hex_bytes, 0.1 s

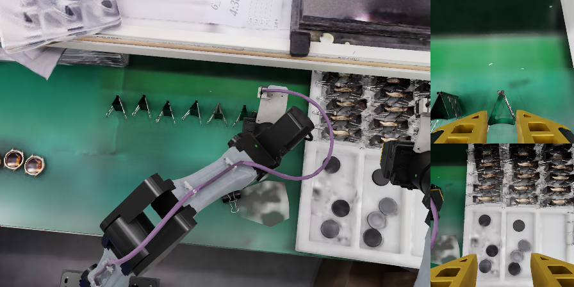R 307 732 188, 6 86 50, 100 -1 -10, 38. L 116 986 334, 12 73 67, 99 -4 -14, 19. Camera 1046, 0 96 27, 100 0 0

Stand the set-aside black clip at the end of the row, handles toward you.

8008008008008008009627ED7F980C80C7EF80AFFF
